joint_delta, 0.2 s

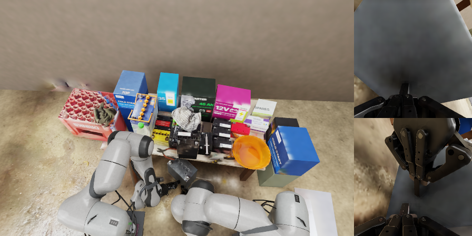R joints 78 88 1 -101 -120 103 119, 288 32 55, 91 26 -31, 38 -28 88, 0. L joints -11 83 -7 -123 -145 98 143, 315 62 81, 53 -74 -40, -23 -59 78, 0. Camera -87 36 1490, 55 4 -83, 6 -100 -1

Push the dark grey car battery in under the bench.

R486504484490500494512500 L499497482518496491497500
